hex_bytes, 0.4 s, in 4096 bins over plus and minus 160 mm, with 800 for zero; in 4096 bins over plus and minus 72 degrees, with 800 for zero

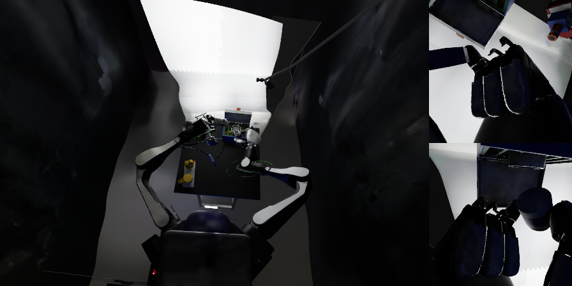R 147 1138 715, -71 21 67, -65 17 -74, 36, tips 40 103 68, 43 41 74, 23 74 5, 38 72 -9, 49 71 -26. L 52 1021 723, 90 10 43, -38 65 66, 43, tips 33 -106 76, 34 -37 78, 17 -76 7, 31 -76 -4, 42 -80 -24. Camera 1272, 0 86 51, 100 0 0

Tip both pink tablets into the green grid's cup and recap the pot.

9335318A2937A6668FFFF80080080080080080080080080080080080080080080030F8337497A662365EFFF800800800800800800800800800800800800800800800
